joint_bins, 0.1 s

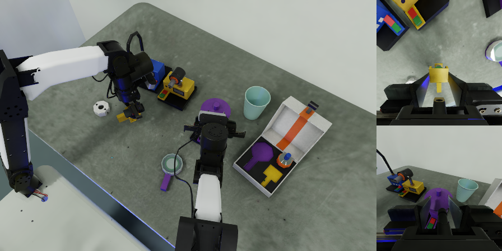R joints 29 106 59 28 0 0, 477 -54 137, 83 43 -35, 46 -89 -1, 39. L joints -18 112 95 -71 -1 9, 359 189 82, -2 1 -100, -45 -89 0, 44. Camera 80 -241 821, 40 29 -87, 59 -81 0

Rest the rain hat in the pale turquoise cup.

128 129 129 128 128 128 110 128 128 128 128 128 128 95
